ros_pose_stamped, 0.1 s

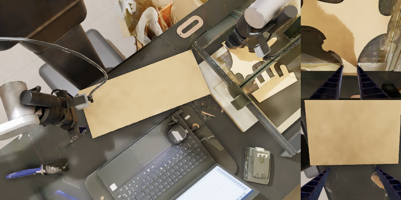R 190 -137 18, 12 32 -94, 94 -35 0, 103. L 367 472 32, 0 0 -100, -4 -100 0, 33. Camera 452 -25 863, -15 14 -98, 66 75 0
right_pose: {position: {x: 0.1898, y: -0.1375, z: 0.0184}, orientation: {x: -0.810, y: -0.560, z: -0.142, w: 0.096}}
right_gripper: {position: 0.1034}
left_pose: {position: {x: 0.3666, y: 0.4724, z: 0.0319}, orientation: {x: -1.000, y: 0.022, z: 0.002, w: 0.002}}
left_gripper: {position: 0.0328}

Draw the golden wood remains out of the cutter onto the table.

right_pose: {position: {x: 0.1897, y: -0.1375, z: 0.0184}, orientation: {x: -0.811, y: -0.560, z: -0.142, w: 0.096}}
left_pose: {position: {x: 0.3663, y: 0.4720, z: 0.0380}, orientation: {x: -1.000, y: 0.022, z: 0.001, w: 0.002}}
left_gripper: {position: 0.0000}
